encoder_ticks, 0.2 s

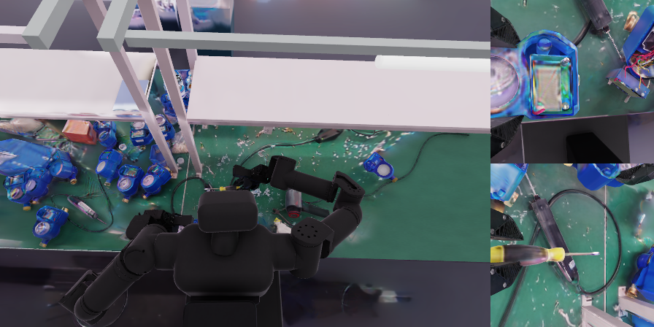R joints -58 -48 79 -118 -35 45 33, 365 -8 135, -2 57 -82, 100 2 -1, 26. L joints 46 44 1 -146 -41 29 -77, 156 212 94, -2 -32 -95, -100 4 1, 77. Camera -130 -44 1355, 46 -1 -89, 2 -100 2
1389,1502,2949,708,1648,2564,2420,26,2568,2549,2056,391,1577,2378,1174,77

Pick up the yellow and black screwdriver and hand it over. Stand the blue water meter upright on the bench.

1378,1508,2961,715,1666,2549,2447,0,2556,2547,2045,401,1577,2372,1183,36
